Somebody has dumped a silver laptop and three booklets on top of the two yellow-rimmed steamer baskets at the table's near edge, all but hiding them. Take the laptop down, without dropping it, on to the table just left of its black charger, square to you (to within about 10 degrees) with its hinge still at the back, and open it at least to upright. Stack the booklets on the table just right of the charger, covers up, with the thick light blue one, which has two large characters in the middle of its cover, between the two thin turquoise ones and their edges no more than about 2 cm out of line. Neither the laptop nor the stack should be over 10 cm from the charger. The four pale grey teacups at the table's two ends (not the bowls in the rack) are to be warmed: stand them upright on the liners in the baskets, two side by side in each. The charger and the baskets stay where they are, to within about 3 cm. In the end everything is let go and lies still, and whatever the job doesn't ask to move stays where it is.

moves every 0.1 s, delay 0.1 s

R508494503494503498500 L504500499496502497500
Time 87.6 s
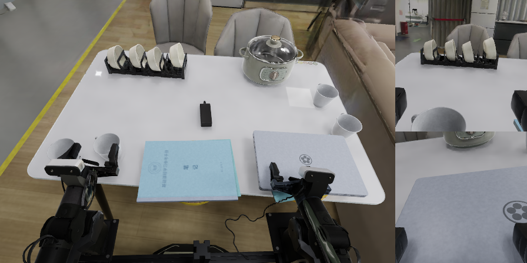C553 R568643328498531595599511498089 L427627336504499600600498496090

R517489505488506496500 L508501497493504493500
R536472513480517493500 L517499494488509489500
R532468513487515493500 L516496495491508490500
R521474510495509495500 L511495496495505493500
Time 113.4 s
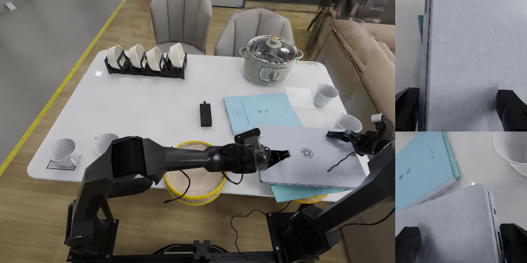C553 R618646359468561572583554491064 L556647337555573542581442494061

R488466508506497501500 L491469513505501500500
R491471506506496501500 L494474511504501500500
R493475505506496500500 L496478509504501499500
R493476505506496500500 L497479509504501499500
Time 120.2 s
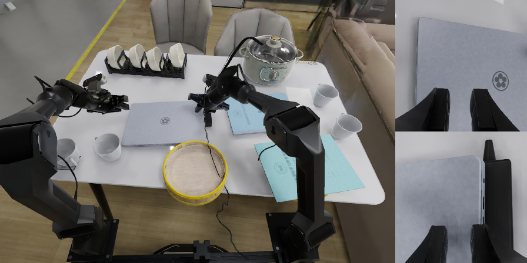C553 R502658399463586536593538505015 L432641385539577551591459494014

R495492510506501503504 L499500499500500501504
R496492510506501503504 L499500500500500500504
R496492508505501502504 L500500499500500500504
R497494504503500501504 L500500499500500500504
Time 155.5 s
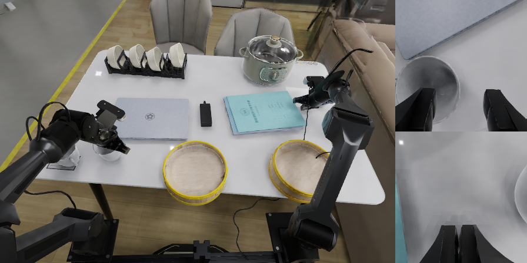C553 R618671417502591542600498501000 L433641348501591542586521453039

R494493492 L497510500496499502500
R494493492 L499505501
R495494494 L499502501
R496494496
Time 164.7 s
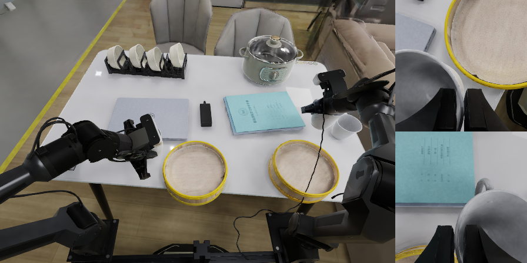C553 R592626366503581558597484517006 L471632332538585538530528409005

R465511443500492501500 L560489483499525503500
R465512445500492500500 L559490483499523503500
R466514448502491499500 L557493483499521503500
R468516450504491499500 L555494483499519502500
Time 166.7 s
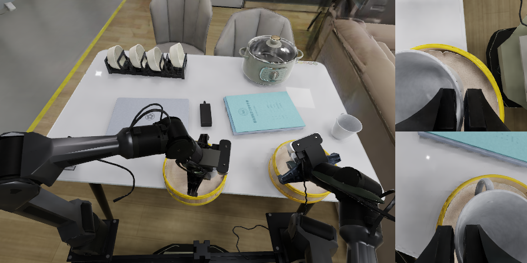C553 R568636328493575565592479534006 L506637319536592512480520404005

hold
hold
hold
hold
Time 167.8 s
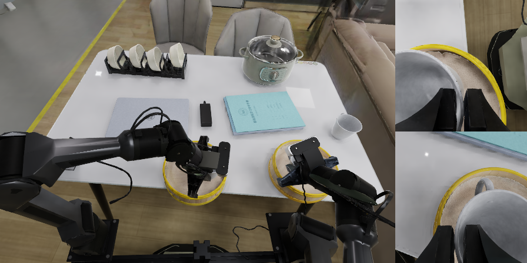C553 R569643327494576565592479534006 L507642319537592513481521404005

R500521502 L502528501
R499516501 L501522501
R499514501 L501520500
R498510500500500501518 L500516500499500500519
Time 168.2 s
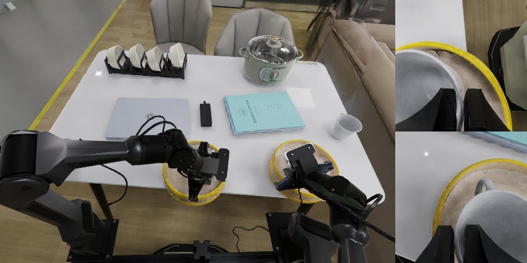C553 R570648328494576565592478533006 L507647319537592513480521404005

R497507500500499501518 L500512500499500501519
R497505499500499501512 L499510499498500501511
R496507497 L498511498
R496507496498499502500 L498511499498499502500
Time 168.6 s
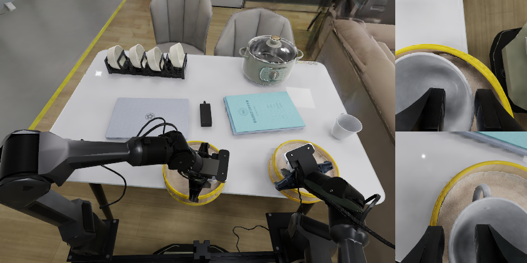C553 R570648329495574567591476533023 L508648319538591513479522405023

R496507496498500503500 L497511499498498502500
R496506496498500502500 L497510499498499502500
R497505497 L497507499
R498503497 L498504500
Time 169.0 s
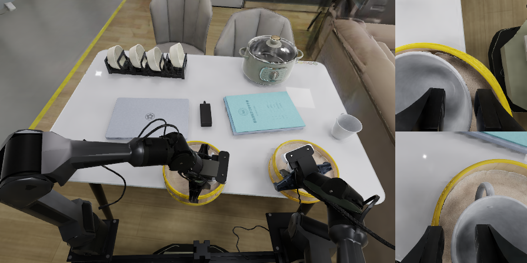C553 R569649328493575566592478534024 L507650319537592512479521404023

R500502498
R500502499
hold
hold
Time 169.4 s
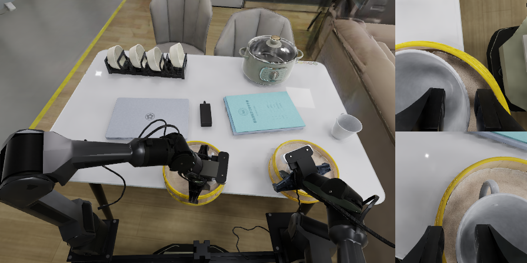C553 R569650328493575566592479534024 L507650319537592512480520404023

hold
hold
R498477499 L500489497
R495456498 L499477495
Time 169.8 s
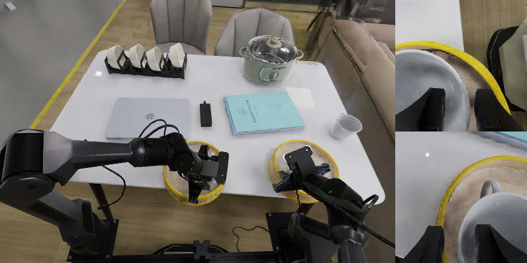C553 R569649328493575565592479534024 L507650319537592512480520404023

R505452504498508503500 L489463496499497499500
R517461510496516505500 L479452498498494498500
R527476515494522507500 L455464504496486496505
R531484517493524508500 L434479509494479495505
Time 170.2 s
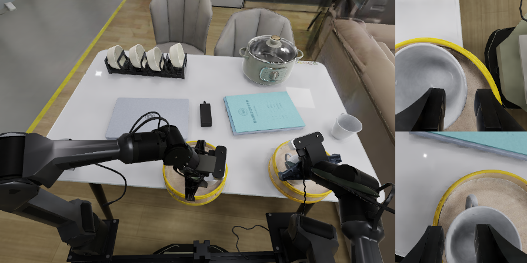C553 R572636330498578563596484523024 L501639319538592512485519403025

R534489518493525508505 L422493511494473493500
R535490519494525508500 L419500509495470492500
R536491519495525507500 L425500509498468490500
R536491519495525507500 L430500508501467489500
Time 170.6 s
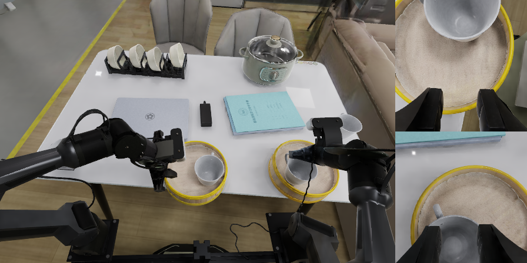C553 R582633336505583556600496496028 L475637324541588522521515403027

R536491519496526507500 L437501508503466490500
R537492518497526507500 L441502508505466491500
R537493517497526506500 L445502509505466492505
R537494517497526506500 L448502509505465492505
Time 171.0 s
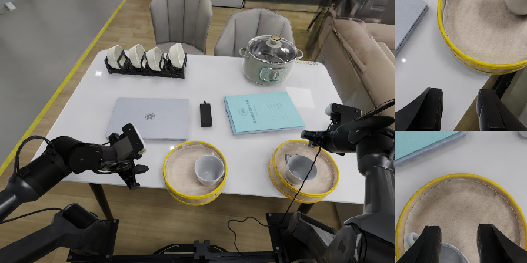C553 R593634342511588547594506467028 L454636328537581545558517421029

R537493517498526505505 L450503508505465494500
R537493516499526504505 L451504507504465495500
R537494515500526504500 L450504508502465495500
R538494515500526503500 L450503509501464494500
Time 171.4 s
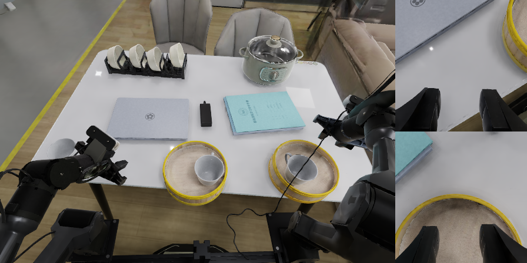C553 R604635349516591539580512441032 L437637330519575563586518453032

R539493515501527503500 L450501510500465493500
R540493515501527502500 L449500510499465492500
R541494515501527501505 L445500511497465490500
R541494515501526501505 L441501512495465487500
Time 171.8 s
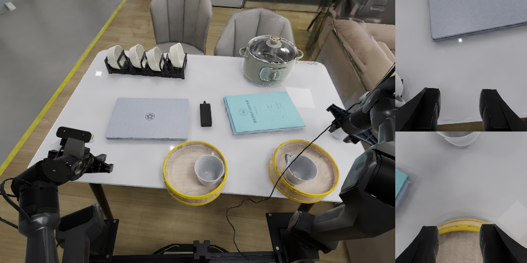C553 R616637356520592532557516419035 L420637333495575566599513492032

R542494515502526500500 L435500515495467485505
R543494515503526499500 L430499516496468483505
R544494514503526498500 L431503515497472482500
R544494514503525497500 L433505515498476482500
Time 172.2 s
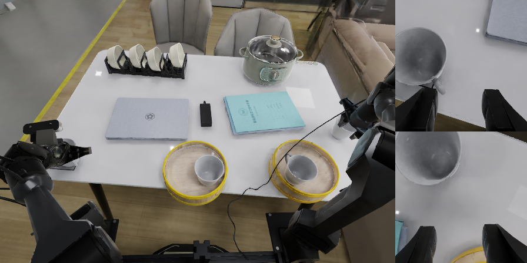C553 R629642363524594525530518406037 L399637337484581557596499528036

R541492512504522496500 L438510514499480483500
R537489509504519496500 L443513513500483484500
R530484505504515495500 L455512511501488487500
R525479503504511494500 L464510510502491490500
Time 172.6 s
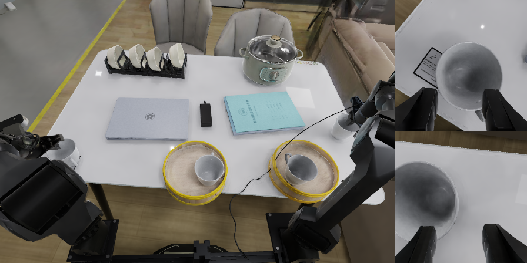C553 R639649369527594521506519402037 L380642340487585550587486547036

R517475498503507493500 L480505508503495493500
R512472495502503493500 L491501506503498495500
R509471493501501493500 L499499505502500497500
R507470493501500493500 L501498505502500497500
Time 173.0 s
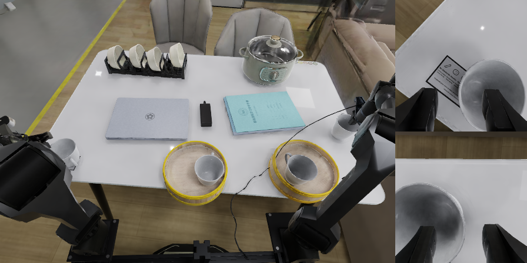C553 R642650370529594519500520402037 L375644341487585550584482551036

R507470492501499493500 L502498506502500497500
R506470492502499493500 L502498506502500497500
R505472494502499494500 L502499505501500497500
R504478496502499496500 L503500503
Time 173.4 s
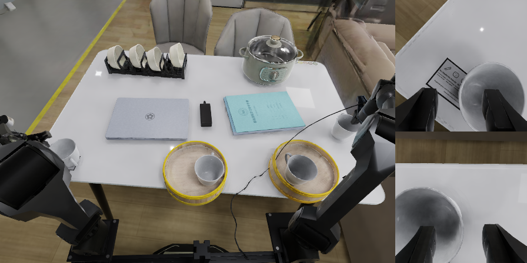C553 R643646369532593520501520402037 L374643342488585551584481551036

R502487497 L503500501
R501495499 L503500501
hold
hold
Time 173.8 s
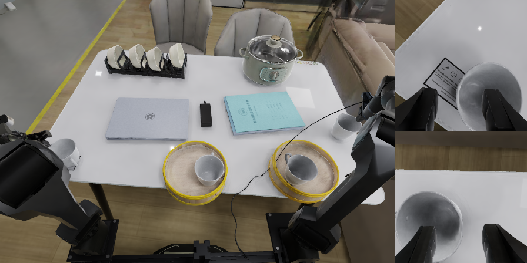C553 R644643368534592520502521402037 L375643342489585551583480551036

hold
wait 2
R500507502 L501507501
R500514504 L501514501
R500521505500500500495 L502522502500500500495
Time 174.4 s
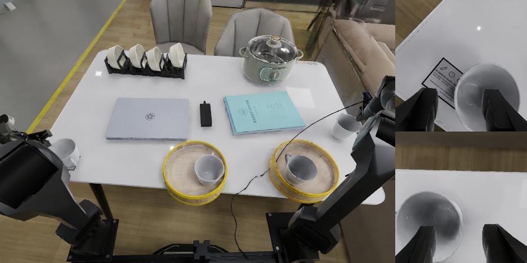C553 R644643368534592521503521402037 L375644343490585552583479551036

R499528506500501500495 L502527501500500501495
R498531507500501500493 L502527501500500501493
R497531508 L502527501
R497528508500500501495 L502525501499501501495
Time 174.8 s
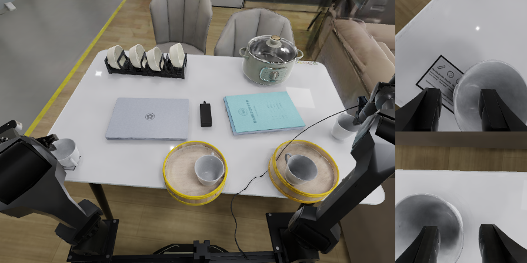C553 R644650370535591521502521402029 L376652344490585552583478552028

R497526507 L502524501
R497519505500500501490 L501517500499501501490
R497512503500500501490 L501510498499501501490
R497508502500500501490 L502505497499501501490
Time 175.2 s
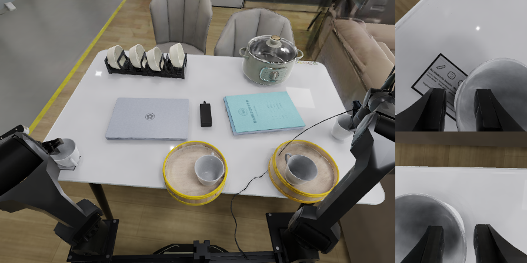C553 R644656371534592521502521402018 L376657345490585552583478551017

R497506501500500501491 L502504497499501501491
R497506501500500501492 L503504497499501501493
R497506501500500501495 L503504497499501501495
R497505501500500500495 L502503497499501501495
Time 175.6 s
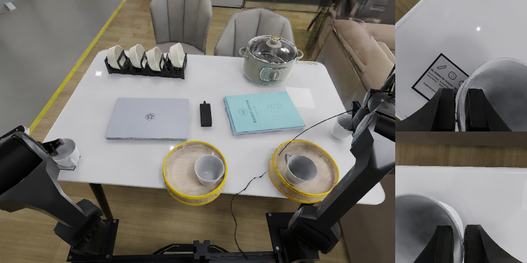C553 R644656371534592521503521402006 L376657345490585552583479551006

R497505501500500501495 L501502498499501500495
R497505500499500501495 L501502498499500500495
R497504499499500501495 L501501498499500500495
R497504499499500501505 L501501498499500500505
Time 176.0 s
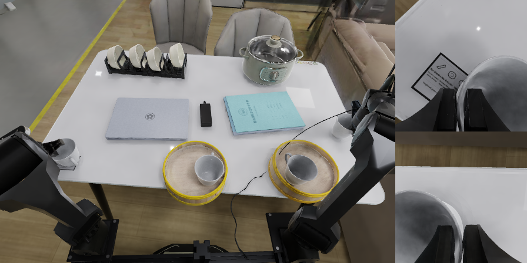C553 R644656372535591521502522402006 L377657345489585552583479551005

R497498499 L502490498
R498491499 L503478499
R497481497 L519465501502504504500
R495472495499498500500 L534453506506508508500
R490461490501494499500 L550449509510512512500
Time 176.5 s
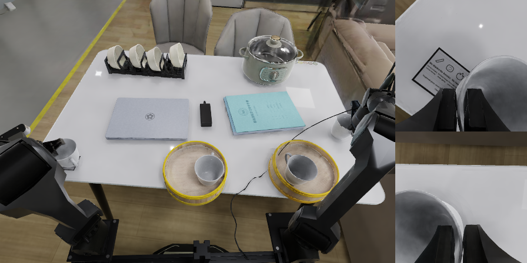C553 R643655371533592519502519402006 L381650344487584553586483548005

R486451486503491498500 L560452509512514512500
R483445484506489496500 L565458509513518511500
R482444481506488495500 L566460509514520510500
R480450477506486495500 L568466509513523507500
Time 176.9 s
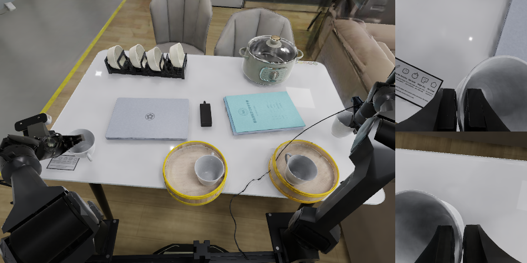C553 R636643366532592524514520403006 L403637345491575565596490525005

R478454475505483495500 L569470510511525504500
R474462474504480496500 L571476510507527500500
R472468473502479496500 L572479511504529498500
R471476473502478497500 L572482511500529496500
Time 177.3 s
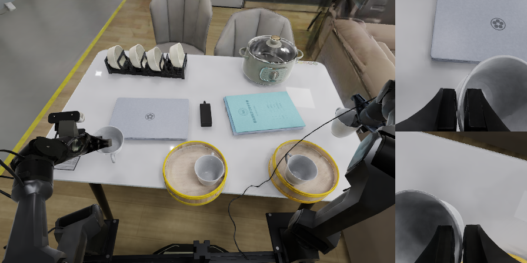C553 R627633357528591532535521409006 L428633344513572568599491490005

R471483473501477497500 L571481513498529495500
R471489474501476498500 L570483515495526496500
R471493475501476498500 L570487516493525497500
R472497477502477499500 L569490516493521498500
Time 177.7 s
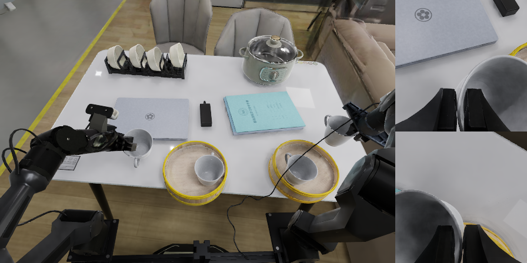C553 R616630346521591536559518421006 L452631344538576553589486457005

R473500479502478500500 L569492516493519498500
R479507486501483502500 L564498516493515499500
R484512491500487504500 L560500516493512500500
R490513498500492505500 L544505514494507501500
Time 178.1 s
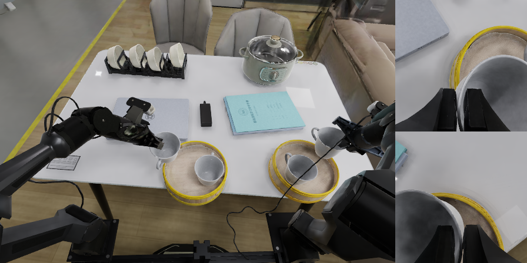C553 R608633338513592538575516436006 L473634345546583532578480440005

R494511501500495506500 L531508513495503502500
R497505504501498505500 L517502511
R499501506502499505500 L510495511
R499500507502500505500 L506489510504499498500
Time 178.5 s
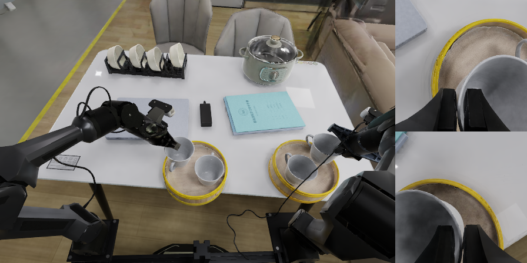C553 R607636337510592537578516440006 L479639345543587524576479439005

R499500507502501505500 L505487510504499497500
R499500507501501505500 L505487510504499497500
R499500507501502505500 L505487510504499497500
R500498506502501503500 L504489509504498498500
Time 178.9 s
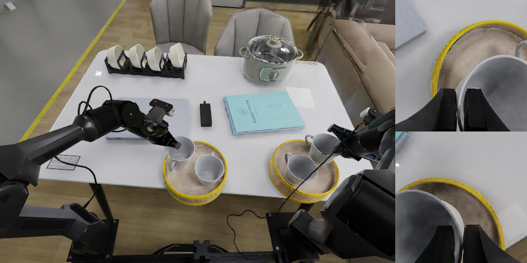C553 R606637337507593537578518440006 L480638346544586525576479439005

R500497505 L503493506503499499500
R500497503 L502496504
R500498501 L501498503
R501499501 L500499502
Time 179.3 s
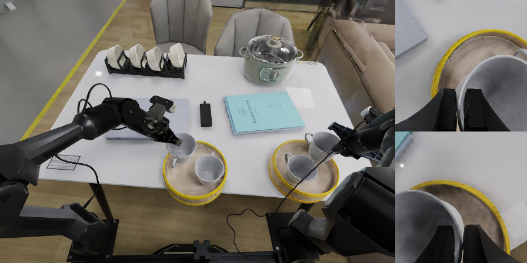C553 R606636339506592539577520439006 L480636347544586526576479439005

hold
hold
hold
hold
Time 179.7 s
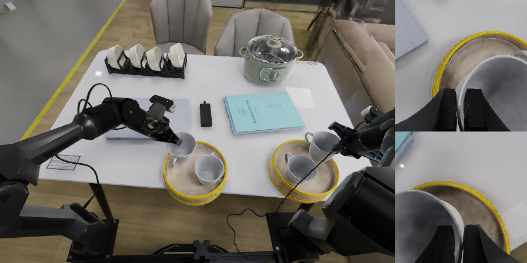C553 R607636339506592539577520439006 L480636348544585527576480439005

R501509500 L500509501
R501517501 L501518501
R502526502 L501527501
R502531502 L501532500
R501526502 L501528499
